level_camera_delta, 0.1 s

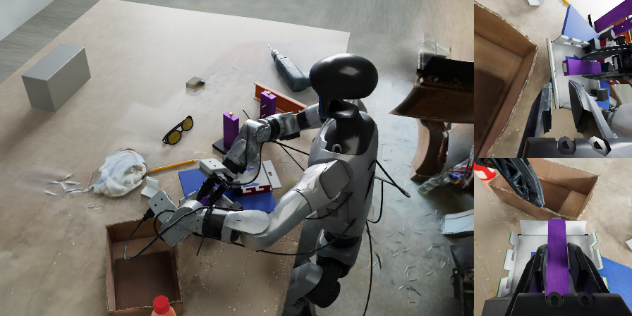R -83 940 892, -62 61 -50, -64 -2 77, 24. L -120 932 825, 5 65 76, 72 -55 42, 18. Camera 1047, 0 66 75, 100 0 0

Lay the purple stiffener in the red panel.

R499495498499500500476 L500500500500500500499
